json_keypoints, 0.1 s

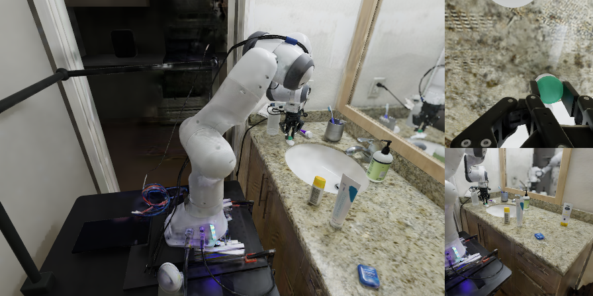R 493 447 29, 0 0 -100, 100 10 0, 31. Camera -47 -583 625, 14 84 -52, 99 -17 0
{"arm": {"points": [492.7, 446.9, 149.1, 467.4, 444.4, 29.1, 518.4, 449.5, 29.1]}}

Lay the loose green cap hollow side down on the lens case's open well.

{"arm": {"points": [491.9, 446.1, 150.7, 480.0, 444.7, 30.7, 504.3, 447.3, 30.7]}}
